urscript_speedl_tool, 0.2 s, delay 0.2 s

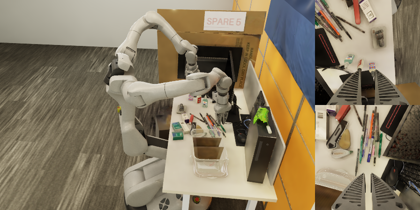R 411 1103 1409, 12 99 8, 94 -13 32, 16. L 261 1050 1787, 12 94 32, -94 1 34, 37. Base. Camera 1245, 0 56 83, 100 0 0

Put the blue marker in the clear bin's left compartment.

speedl(in_tool([0.006, 0.015, 0.149, 0.09, 0.23, 0.32]), a=5) # right
rq_move(222) # right
speedl(in_tool([0.000, 0.000, 0.000, 0.00, 0.00, 0.00]), a=5) # left
rq_move(174) # left
set_base([0.000, 0.000, 0.00])
